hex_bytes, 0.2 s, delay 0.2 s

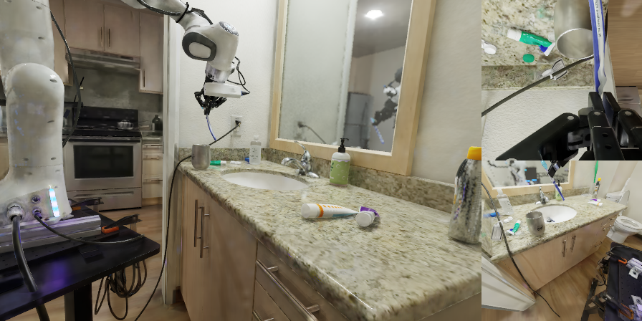R -142 -46 1069, -25 76 60, -92 -1 -38, 8. Camera 214, 1 14 99, 100 -5 0

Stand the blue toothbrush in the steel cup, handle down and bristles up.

6F58058727FC772825FFF
